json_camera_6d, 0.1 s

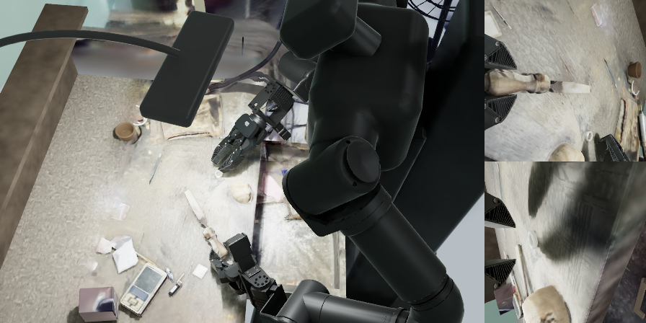R -60 11 1359, -66 74 14, 48 57 -67, 38. L -54 226 1237, -44 -25 86, 84 -44 30, 32. Camera 1174, 1 -56 -83
{"right": {"position": [-0.060, 0.011, 1.359], "rotation": [0.571, 0.371, 0.732, 0.485, 0.568, -0.665], "gripper": 0.038}, "left": {"position": [-0.054, 0.226, 1.237], "rotation": [-0.306, -0.860, -0.409, 0.843, -0.444, 0.304], "gripper": 0.032}}

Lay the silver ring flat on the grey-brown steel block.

{"right": {"position": [-0.062, 0.001, 1.346], "rotation": [0.700, 0.480, 0.528, 0.309, 0.463, -0.831], "gripper": 0.038}, "left": {"position": [-0.054, 0.226, 1.237], "rotation": [-0.305, -0.860, -0.410, 0.843, -0.444, 0.304], "gripper": 0.000}}
